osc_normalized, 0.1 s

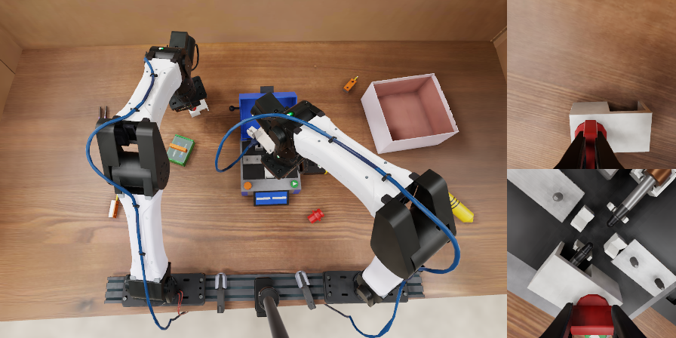R 291 -47 94, 0 0 -100, 66 -75 0, 25. L 506 206 43, 16 4 -99, 36 -93 2, 7. Camera 63 31 787, 31 -1 -95, -1 -100 0

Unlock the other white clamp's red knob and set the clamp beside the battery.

[0.000, 0.000, 0.000, 0.002, -0.001, 0.287, 0.72, 0.000, 0.000, 0.000, 0.005, 0.000, -0.005, 1.00]
